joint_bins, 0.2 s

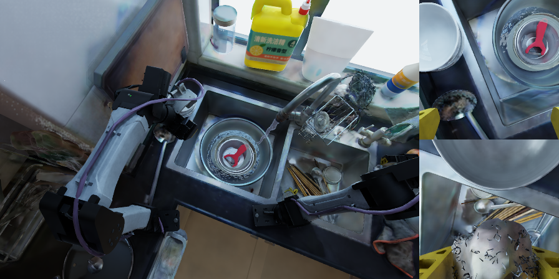R joints -76 109 88 -67 -6 19, 105 -578 288, 11 0 -99, -99 8 -11, 53. L joints -17 84 74 -59 12 26, 306 102 373, 28 -30 -91, -71 -70 1, 94. Camera -6 16 969, 37 -1 -93, -6 -100 -1

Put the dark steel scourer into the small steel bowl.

126 146 156 122 134 119 130 128 128 128 128 128 128 254
